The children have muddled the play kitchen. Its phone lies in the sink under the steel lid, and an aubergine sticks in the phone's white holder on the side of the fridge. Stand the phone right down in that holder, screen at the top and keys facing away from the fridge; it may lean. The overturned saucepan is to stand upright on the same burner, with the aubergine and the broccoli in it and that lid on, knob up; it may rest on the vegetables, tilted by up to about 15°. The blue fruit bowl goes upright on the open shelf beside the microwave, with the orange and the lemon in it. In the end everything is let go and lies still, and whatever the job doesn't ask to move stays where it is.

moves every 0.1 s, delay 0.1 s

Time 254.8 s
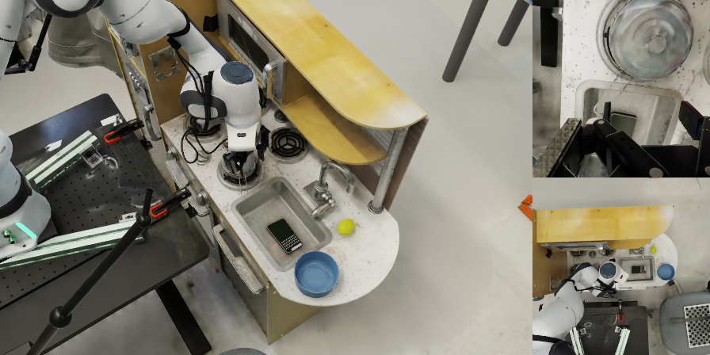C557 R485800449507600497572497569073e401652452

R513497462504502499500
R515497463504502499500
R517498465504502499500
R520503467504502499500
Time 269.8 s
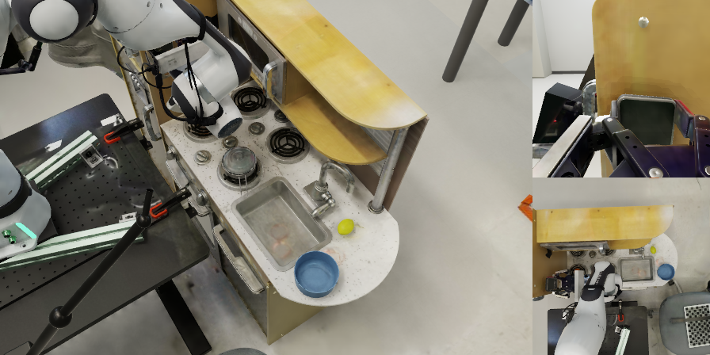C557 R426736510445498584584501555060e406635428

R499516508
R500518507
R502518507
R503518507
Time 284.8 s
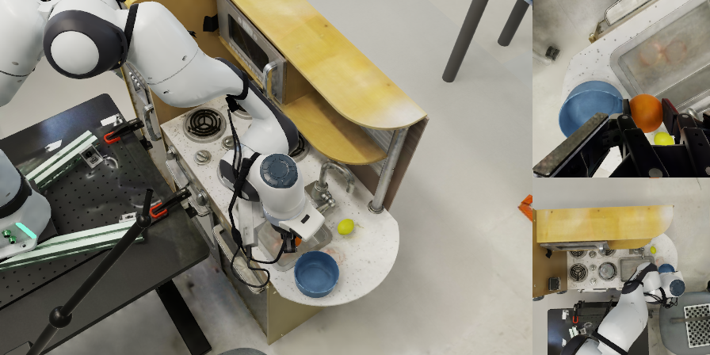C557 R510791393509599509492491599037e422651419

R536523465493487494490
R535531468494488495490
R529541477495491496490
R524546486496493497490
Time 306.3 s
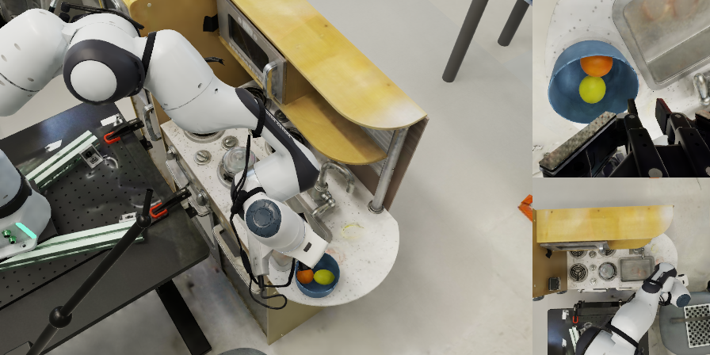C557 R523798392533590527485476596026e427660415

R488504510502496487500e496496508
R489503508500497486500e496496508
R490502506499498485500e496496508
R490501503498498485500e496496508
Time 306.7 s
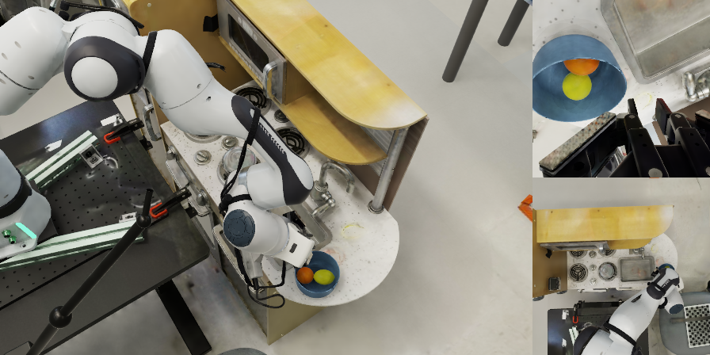C557 R522799396546583533478475594026e427660416

R491501500496499485500e496496508
R491500496494500485500e496496508
R491499494493501486500e496496508
R491499492492502487500e496496508
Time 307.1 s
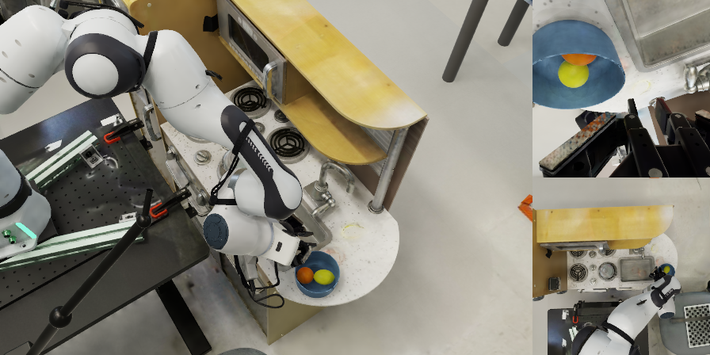C557 R523799397560574531473482595026e426660418

R491499491492502489500e496496507
R490499491492502490500e496496507
R490499491492502492500e497497506
R489500491493503494500e497497506
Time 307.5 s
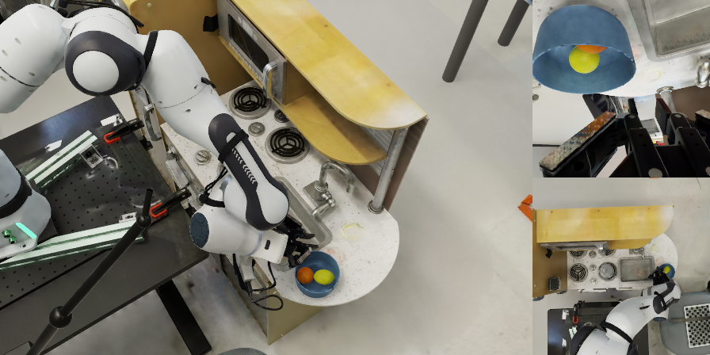C557 R524798394571566524474492596026e426660419

R488501493494502496500e497497506
R488501495496502498500e497497505
R487502497e497497504
R487503498
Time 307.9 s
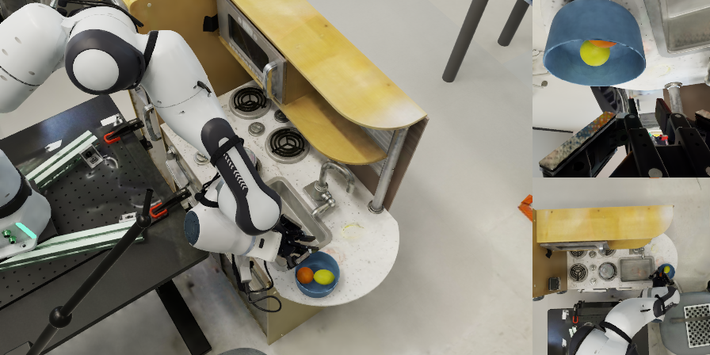C557 R524797393575563520476499597026e426660420

R487503498
R487503499
R489502500
R493500500
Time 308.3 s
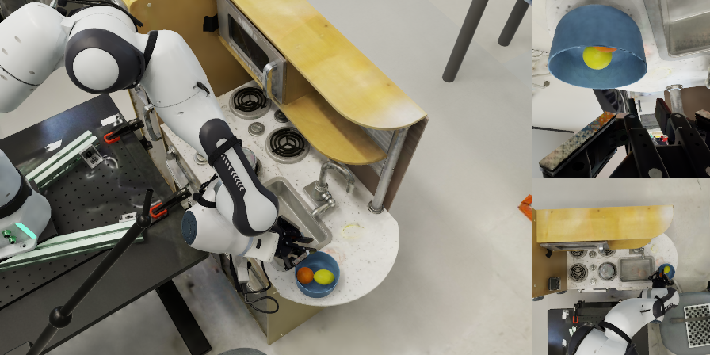C557 R523798392575563519476500597026e426660420

R496498501
R499497500
R500497500
R501497500
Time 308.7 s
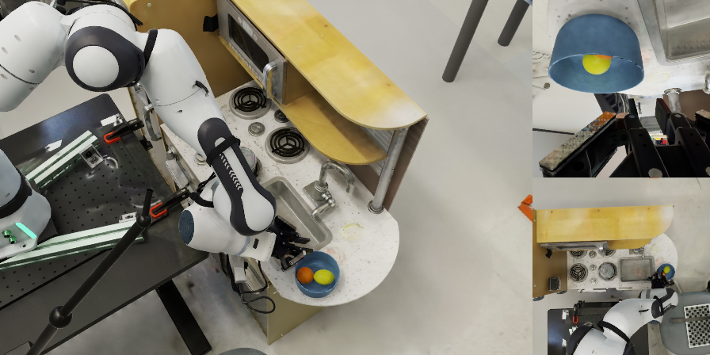C557 R521799392574564518476500597026e425660421

R501497500
R500498500
hold
hold
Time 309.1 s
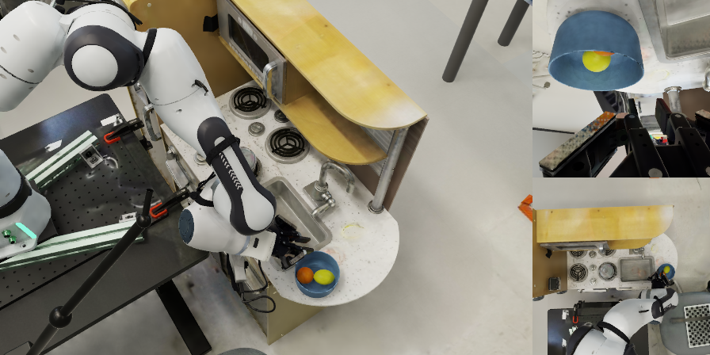C557 R521798392575564518476500597026e425660421

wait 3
R504508501
R507516501
R510524502
R513532502
R516537501
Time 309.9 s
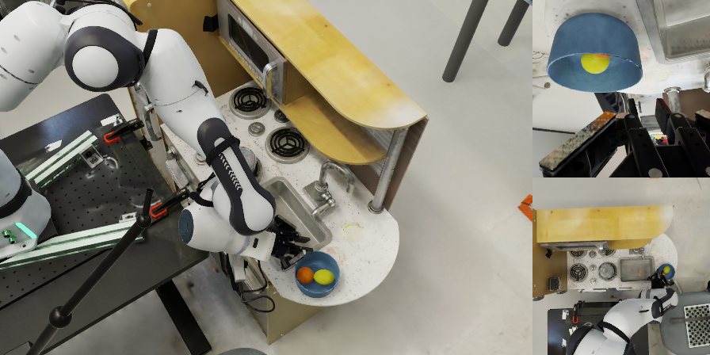C557 R521799393575564519477499597026e426661421

R517539501
R516535501
R515530501
R512523500
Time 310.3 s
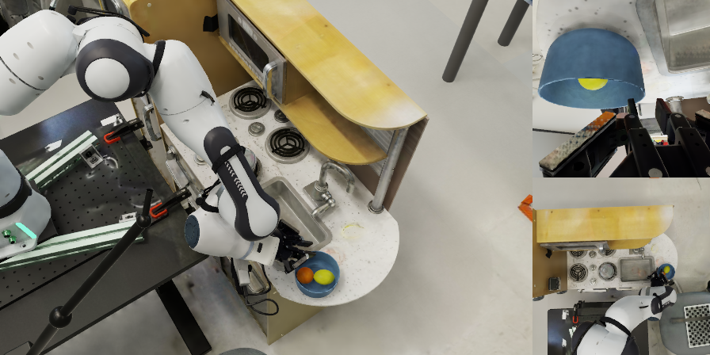C557 R524806393575564519476499597026e428667421

R510518500
R506514500
R504511500
R504511500
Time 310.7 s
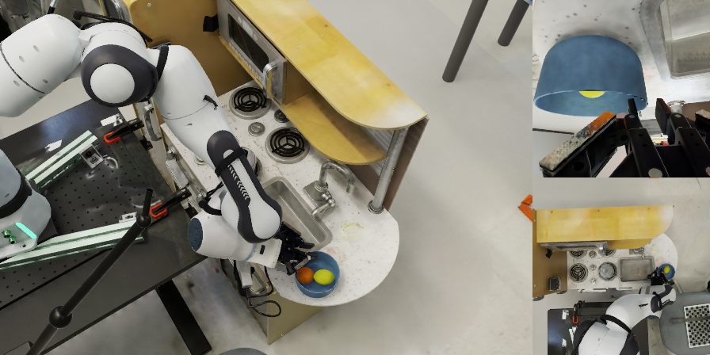C557 R525808393575564519476500597026e429670421

R503511500
R503511500500500501474
R502510500500500501474
R503511500500500501477
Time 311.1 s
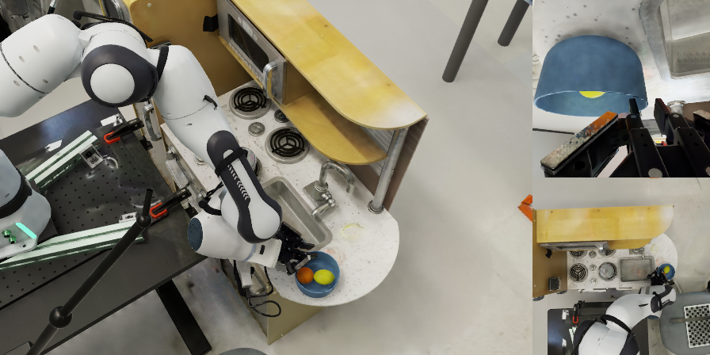C557 R525809393575564519476500597018e429670421

R504510500500500501487
R502500499499499501495
R500491498
R496472496499498502500
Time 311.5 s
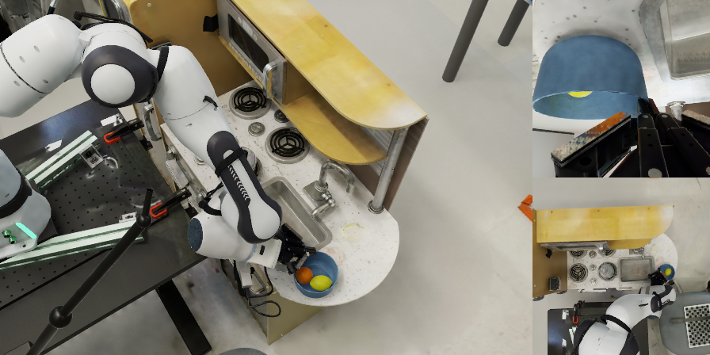C557 R525809393575564519476500597004e429669420

R492454495498497503496
R486437498498495504496
R480426503499494505496
R473426517500490505496
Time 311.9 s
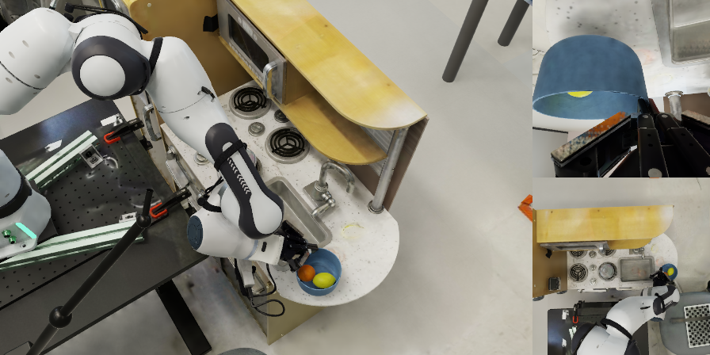C557 R525799392574564521472502596004e426662419

R468430530501487504496
R463437545502482503496
R461443554502478502496
R460446560503475501496
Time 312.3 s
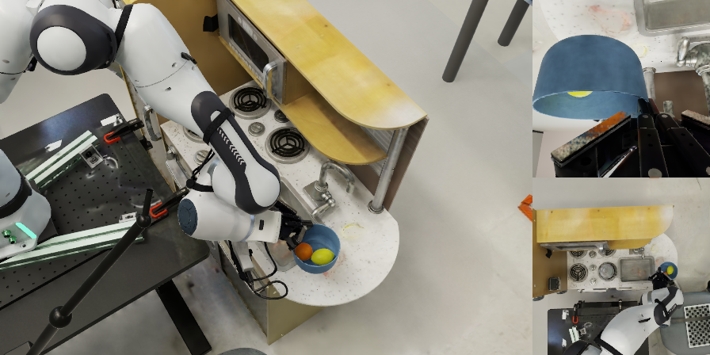C557 R519779400569565531457502590004e418644417

R461447561503474500496
R462447560504474499496
R463446558504474499496
R464446557503474499496
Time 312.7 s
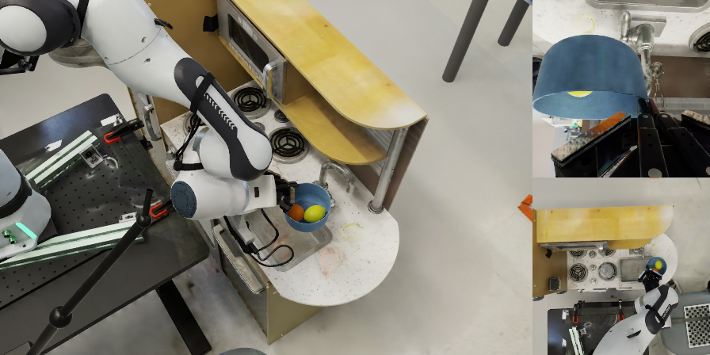C557 R511765418559564550435501576004e408631416

R464446556503474499496
R465447557503474499496
R465447557504474500496
R474462539503482501496
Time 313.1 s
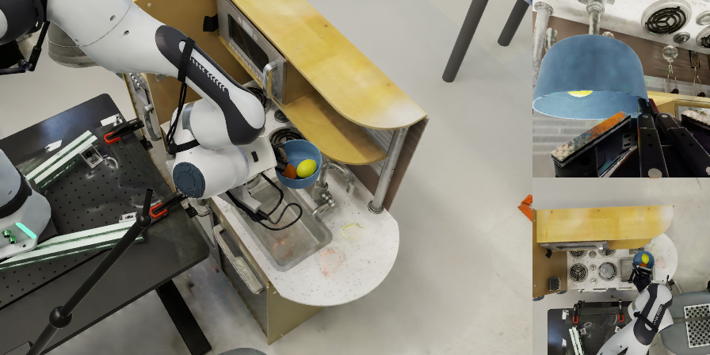C557 R502750436544561566416502554004e398623413

R482477520501491502496
R489491505500497502496
R492498499500499503496
R494500498500499503496
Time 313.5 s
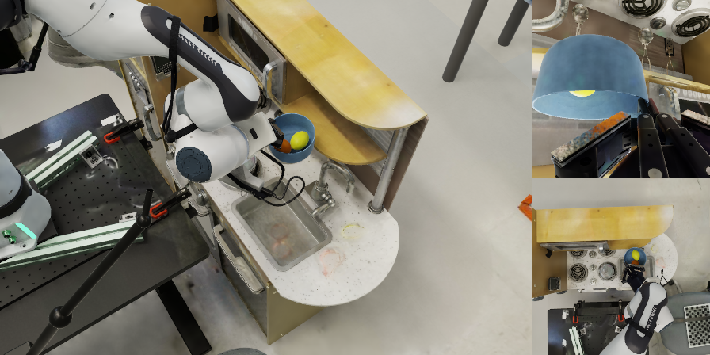C557 R498743444537559572411502545004e393619411

R496499498
R498498499
R500497499
R500497501
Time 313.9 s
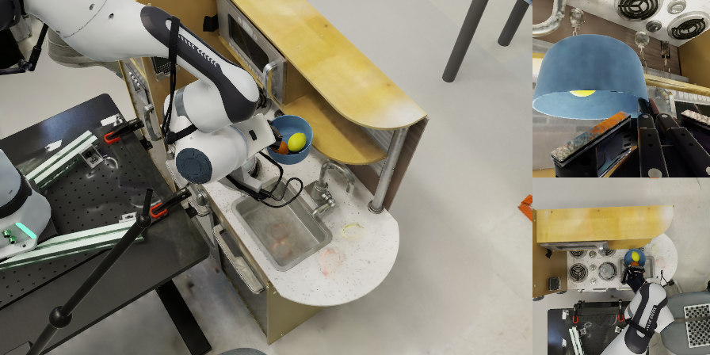C557 R496743443535560572410500544004e393619411

R500498501
hold
hold
hold
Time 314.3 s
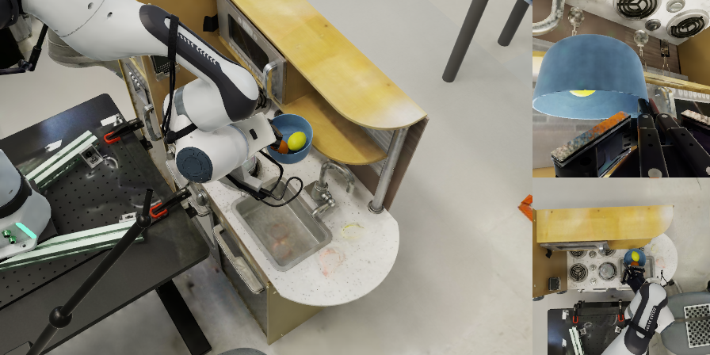C557 R496742444535559572410499544004e392619411

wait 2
R506502505
R511502510
R522503519
R533505527
R542509533
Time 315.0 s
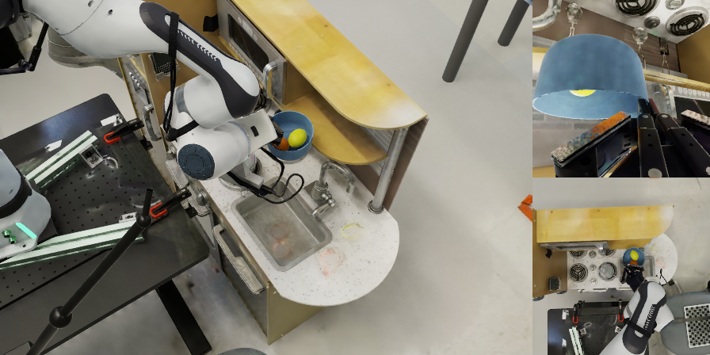C557 R497741446535559573410499543004e393619412

R547513536
R546516533
R547518532
R549519532498503500496
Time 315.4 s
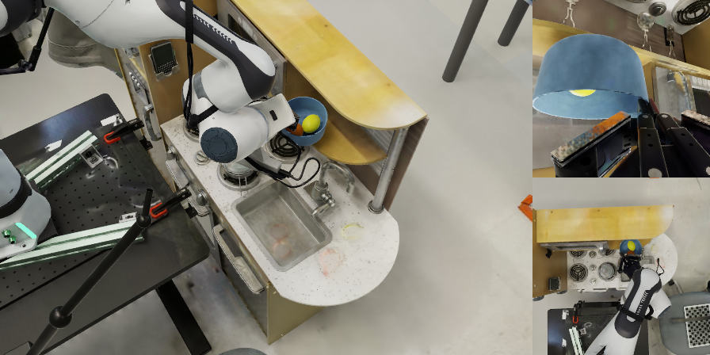C557 R506741456533559574409498542004e397623416

R542517524498503499496
R537519520498503499496
R533520516498503499496
R529520512498504499496
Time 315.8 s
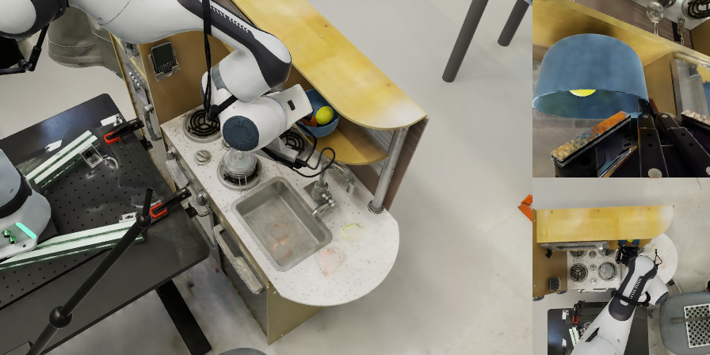C557 R514743463532559574409498541004e402628421

R527520510498504499496
R522518508499504499496
R518515506499503499496
R515512503499503499496
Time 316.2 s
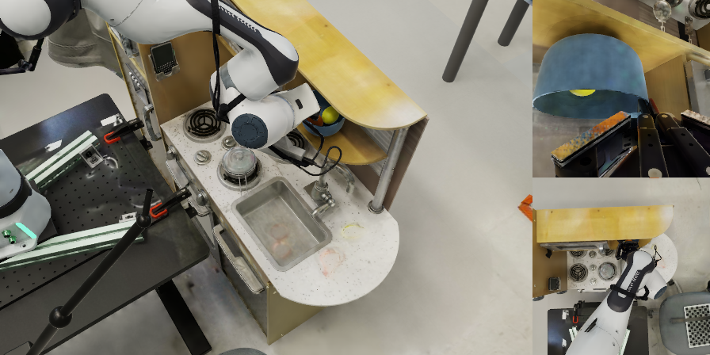C557 R518745465533559573409499542004e405632424

R513510502499503499496
R513509502499503499496
R513509502499503499496
R511509502499503500516
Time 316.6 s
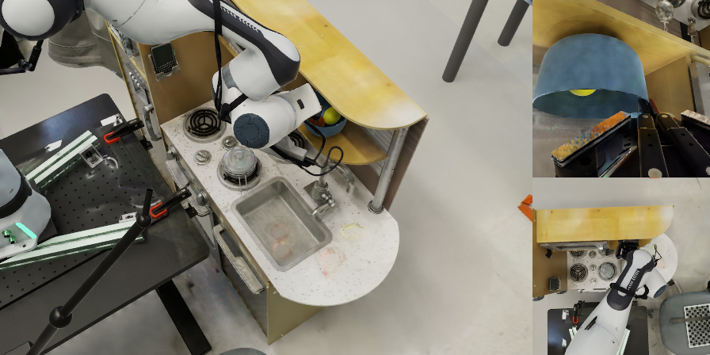C557 R519746466533560573409499542004e406633424

R507507501500502500516
R502497495503501498515
R497488488507501497506
R487480477509500495525
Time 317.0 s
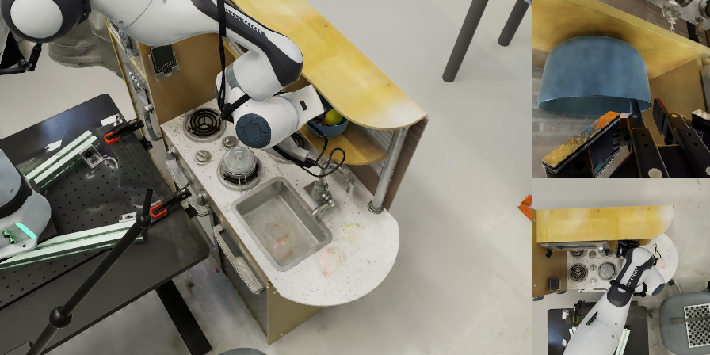C557 R522748466536559572411499545020e407634424

R476475470510498494525
R471476473509497495522
R462477472507497496513
R457479473505497497500
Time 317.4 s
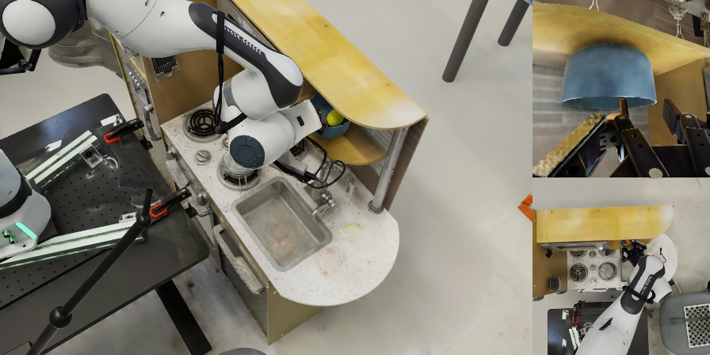C557 R521746457539553575411500546043e407632420

R454481476504497498500
R459483484503497499500
R461484486503497499500
R463486488503496499500
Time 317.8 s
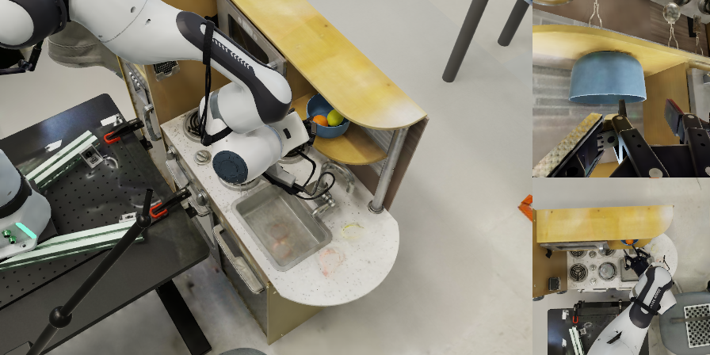C557 R515743450540552575412500547045e404628416

R464487489503496499500
R466488489502495499500
R468488491502495499500
R470488493502495499500
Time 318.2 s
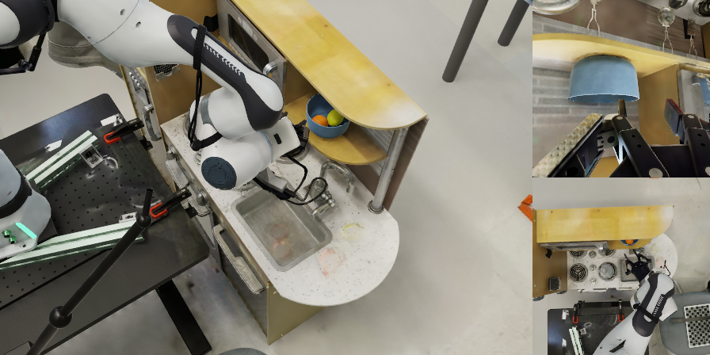C557 R511743446541552575412500548045e402625414

R471488494503495499500
R471489494503495499500
R471489494502496499500
R473490495502496499500
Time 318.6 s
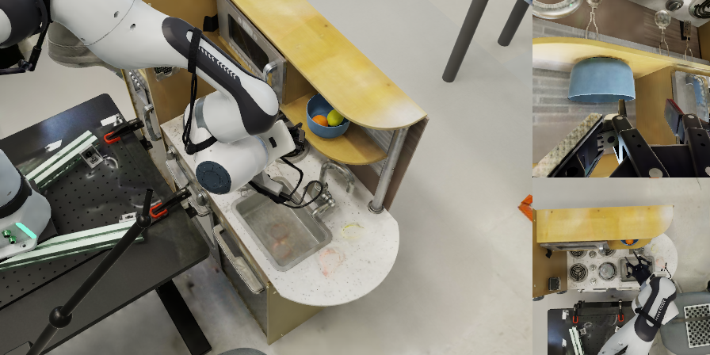C557 R509742444541551576412500548045e400624412

R475489498502496499500
R477490500502495499500
R479490501502495499500
R480491501502495499500
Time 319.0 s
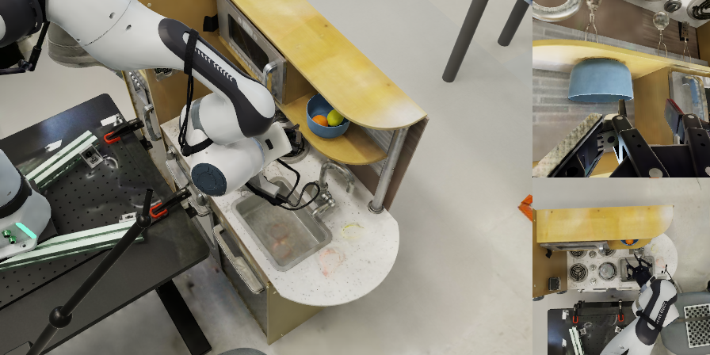C557 R507742443541551575412500548045e399623412

R480491501502496499500
R483492500502497499500
R487493500
R492496501
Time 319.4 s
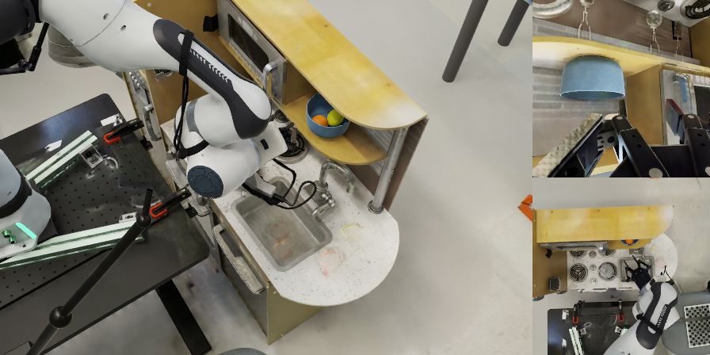C557 R504740443539550577411500545045e398622410

R497499501
hold
R502503501
R502503501
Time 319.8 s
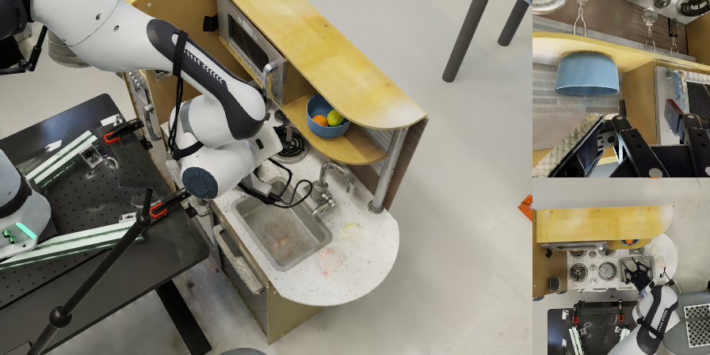C557 R502739443538549578410500544045e396620409

R503503500
R503503500
R503503499
R503503499
R503503499
R503503500
R503502500
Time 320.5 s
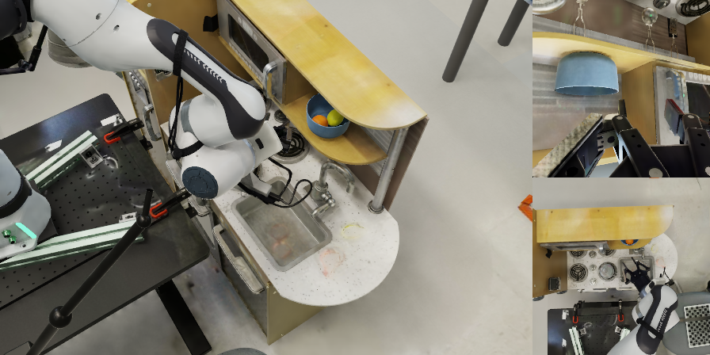C557 R501739443538549578410500544045e396620410

R503502500
R503501500
R503500500
R502500500
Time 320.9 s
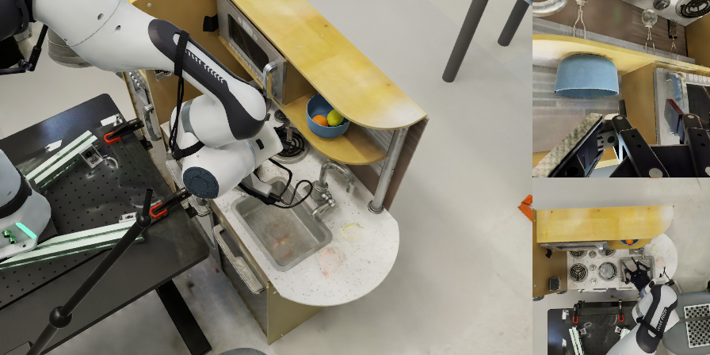C557 R502740443538550578410500544045e396621410

R502499500
hold
hold
hold
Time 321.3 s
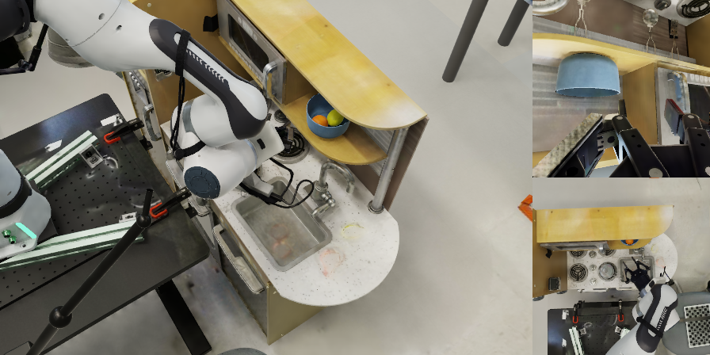C557 R502739443538550578410500544045e397621410

hold
hold
hold
hold
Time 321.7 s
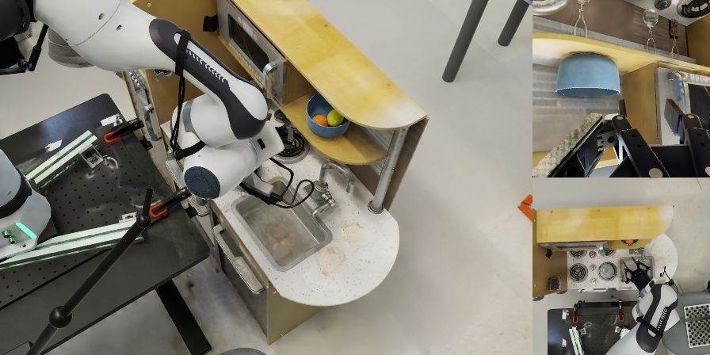C557 R502739443538550578410500544045e397621410

hold
hold
hold
hold
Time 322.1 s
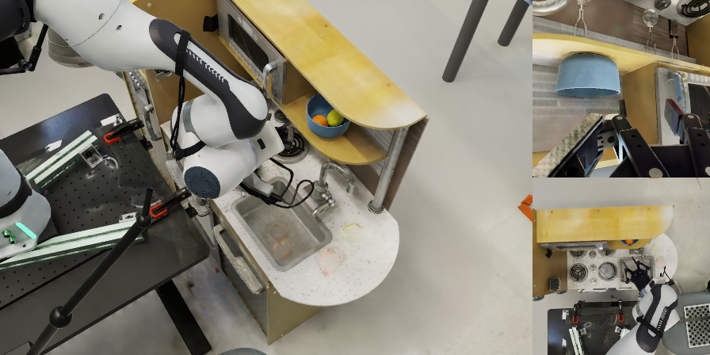C557 R502739443538550578410500544045e397621410

hold
hold
hold
hold
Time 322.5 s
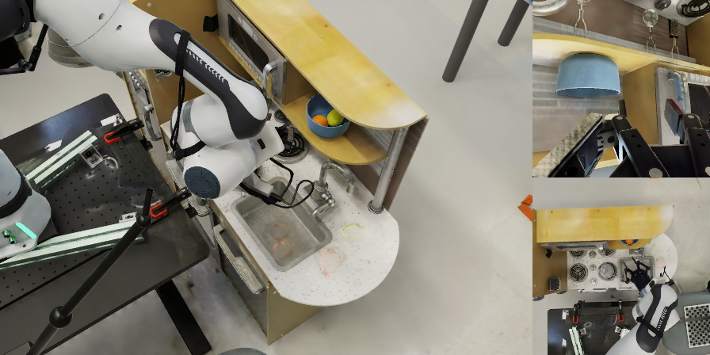C557 R502739443538550578410500544045e397621410

done
